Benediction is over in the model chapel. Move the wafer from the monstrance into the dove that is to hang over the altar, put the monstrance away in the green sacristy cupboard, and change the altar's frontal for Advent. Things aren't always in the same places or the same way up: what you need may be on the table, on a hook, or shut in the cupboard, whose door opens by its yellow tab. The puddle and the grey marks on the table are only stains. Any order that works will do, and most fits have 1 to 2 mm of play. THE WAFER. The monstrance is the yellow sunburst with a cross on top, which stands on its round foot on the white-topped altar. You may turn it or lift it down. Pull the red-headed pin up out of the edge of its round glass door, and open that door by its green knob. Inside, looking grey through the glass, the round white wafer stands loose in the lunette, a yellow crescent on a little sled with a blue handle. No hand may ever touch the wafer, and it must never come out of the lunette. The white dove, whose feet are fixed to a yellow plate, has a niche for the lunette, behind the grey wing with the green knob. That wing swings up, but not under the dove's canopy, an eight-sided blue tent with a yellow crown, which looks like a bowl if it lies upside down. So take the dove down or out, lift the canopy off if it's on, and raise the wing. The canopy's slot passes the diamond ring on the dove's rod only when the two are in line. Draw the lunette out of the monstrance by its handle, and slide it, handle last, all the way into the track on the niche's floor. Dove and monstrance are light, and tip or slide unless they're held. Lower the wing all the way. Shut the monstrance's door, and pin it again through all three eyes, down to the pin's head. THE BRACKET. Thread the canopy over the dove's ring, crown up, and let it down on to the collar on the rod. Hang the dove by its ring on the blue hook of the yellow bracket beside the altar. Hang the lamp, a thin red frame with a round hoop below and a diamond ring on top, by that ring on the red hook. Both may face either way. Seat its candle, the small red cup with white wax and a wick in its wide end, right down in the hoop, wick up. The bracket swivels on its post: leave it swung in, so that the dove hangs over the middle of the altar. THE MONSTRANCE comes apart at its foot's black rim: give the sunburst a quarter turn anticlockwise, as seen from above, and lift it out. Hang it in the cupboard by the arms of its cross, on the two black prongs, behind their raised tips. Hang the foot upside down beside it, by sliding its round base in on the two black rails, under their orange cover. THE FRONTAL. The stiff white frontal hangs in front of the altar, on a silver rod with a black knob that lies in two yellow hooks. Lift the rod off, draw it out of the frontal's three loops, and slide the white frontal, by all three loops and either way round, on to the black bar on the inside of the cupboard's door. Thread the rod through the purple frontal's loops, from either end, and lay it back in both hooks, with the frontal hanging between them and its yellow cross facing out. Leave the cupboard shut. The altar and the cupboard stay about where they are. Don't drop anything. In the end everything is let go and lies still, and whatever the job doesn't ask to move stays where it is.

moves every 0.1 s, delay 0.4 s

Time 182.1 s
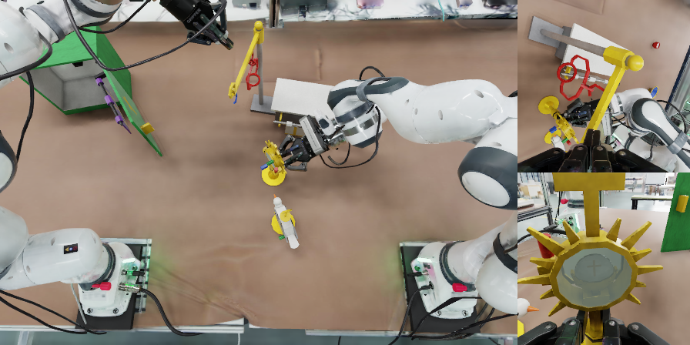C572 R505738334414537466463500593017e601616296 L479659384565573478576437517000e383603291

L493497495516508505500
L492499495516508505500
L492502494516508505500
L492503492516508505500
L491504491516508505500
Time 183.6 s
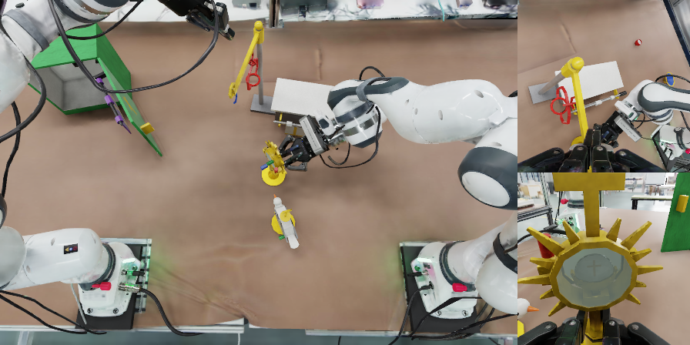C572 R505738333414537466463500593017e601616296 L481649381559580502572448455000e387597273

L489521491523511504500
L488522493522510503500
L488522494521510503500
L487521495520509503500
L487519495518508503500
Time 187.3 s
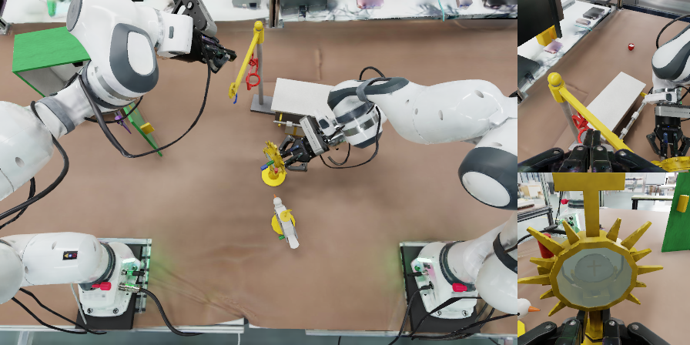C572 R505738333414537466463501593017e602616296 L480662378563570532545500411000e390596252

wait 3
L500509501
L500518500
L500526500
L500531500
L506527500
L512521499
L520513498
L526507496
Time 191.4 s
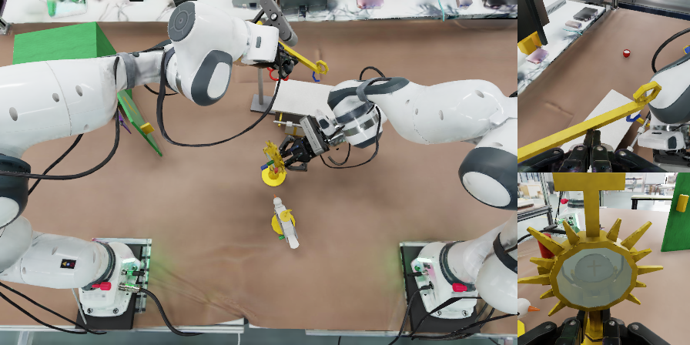C572 R505738333414537466464500593017e602615296 L520673382562571533544503410000e395603286

L515500525
L514500524
L512500522
L511501521
L511501520
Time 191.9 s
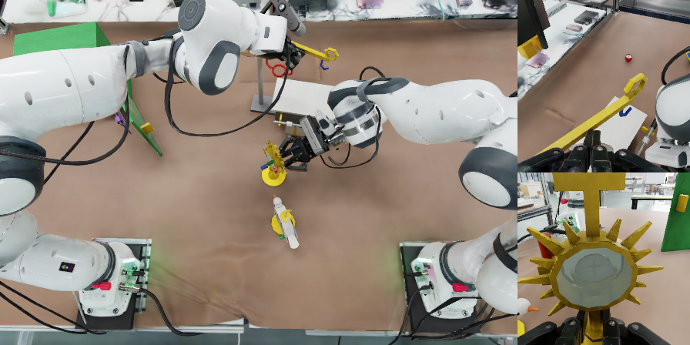C572 R505738333414537466464500593017e602615296 L524673388563571532544502410000e397606292

L510501520
L509501518
L508502516
L507502514
L506502512
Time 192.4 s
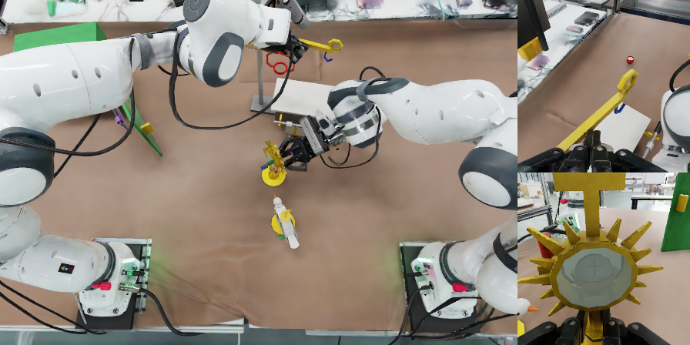C572 R505738333414537466464500593017e602615296 L526673392563570532543502410000e399608296

L505502511
L505502511
L504502511
L504502511
L504502511
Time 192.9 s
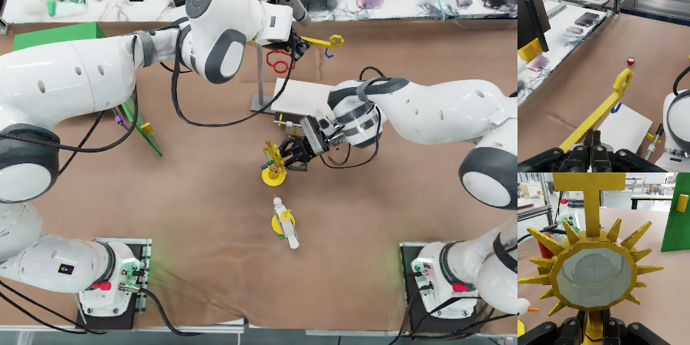C572 R505738333414537466464500593017e602615296 L527672394564570532543502410000e399610297

L504502511
L504502511
L504501511
L504500509
L503499505
L502498501
L501496502
L500496502
L500496502
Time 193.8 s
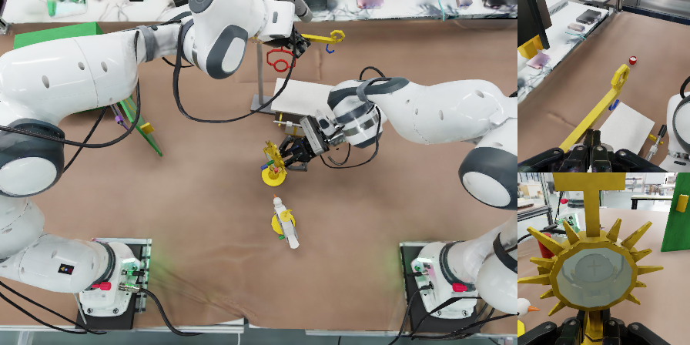C572 R505738333414537466464500593017e602615296 L528674396563571531544500410000e400611300

L500496502
L500496502
L500496502
L500496502
L500496502
L500496502
L500496502
L500496502
L500497502
L500497502
L499498502
L499499502
L499499502
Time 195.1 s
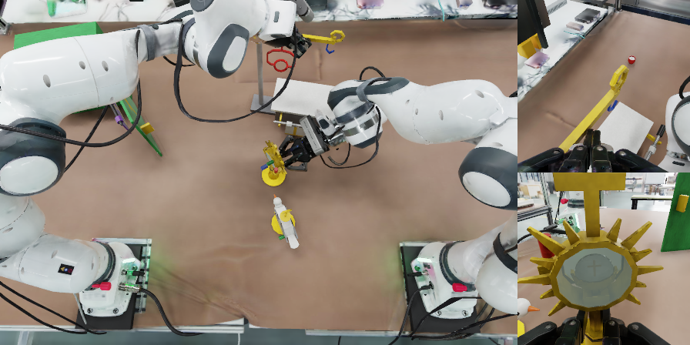C572 R505738333414537466464500593017e602615296 L529674396563572530544500410000e400612300

L499499502
L499499502
L499500502
L498500502
L498500501
L498501501
L498493499
L498484498
L498476496
L497471493
L494472490
L493477483498500503500
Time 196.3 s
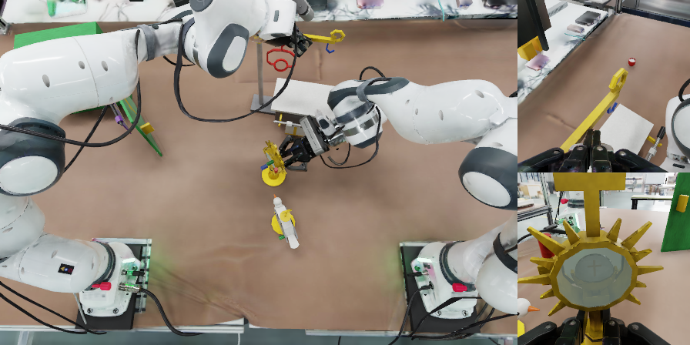C572 R505738333414537466464500593017e602615296 L529672396564571531544500410000e400612300

L494489479497501504500
L495499479496501504500
L495507480495501505500
L496511481495501505500
L496511482495502505500
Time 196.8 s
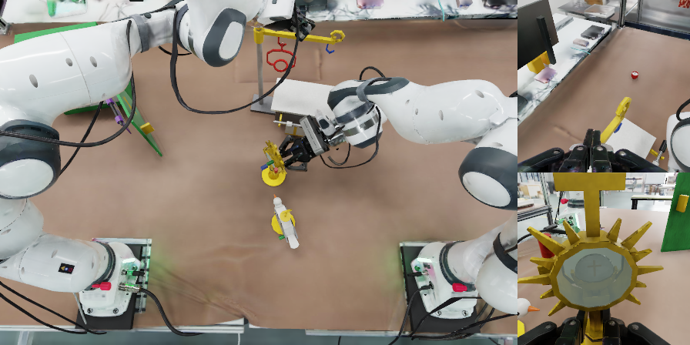C572 R505738333414537466464500593017e602615296 L529660399566567535545502411000e399610299

L496511483496502504500
L496510483496502504500
L496510483496502504500
L497510482496502504500
L497510482496502504500
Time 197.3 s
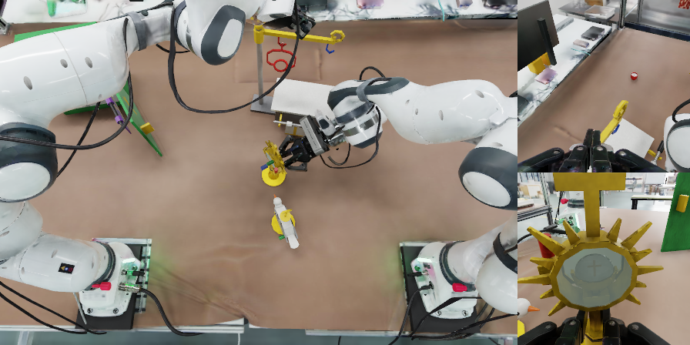C572 R505738333414537466464500593017e602615296 L529658398565567535546501411000e399610298

L497510482496502504500
L497510482496502504500
L497510482496502504500
L497508484497501504500
L496505487498501503500
L496503491
L496504493
L497504494
L497505495
L497504495
